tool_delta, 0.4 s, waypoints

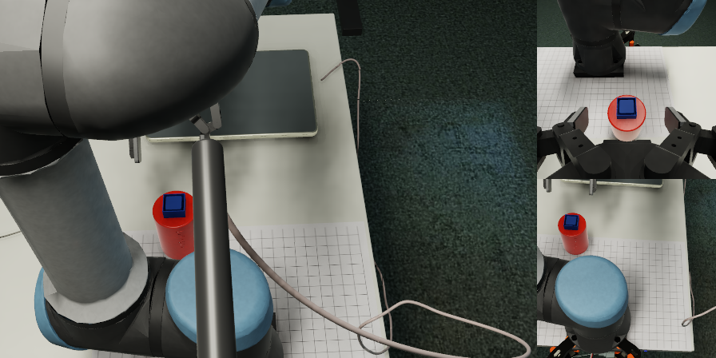R -138 746 577, 2 71 -71, -100 0 -4, 85. Camera 918, 0 81 59, 100 0 0

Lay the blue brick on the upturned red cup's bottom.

R508501449500499500501
